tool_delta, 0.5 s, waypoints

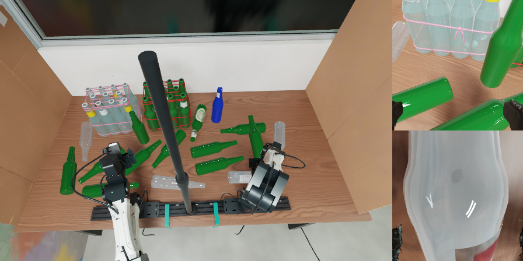R 279 958 349, -14 99 -1, 1 0 -100, 92. L -360 797 400, -32 43 85, 94 1 34, 90. Camera 1008, -1 84 55, 100 1 0

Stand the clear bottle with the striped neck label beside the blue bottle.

R499503520499500501500 L500500500500500500501
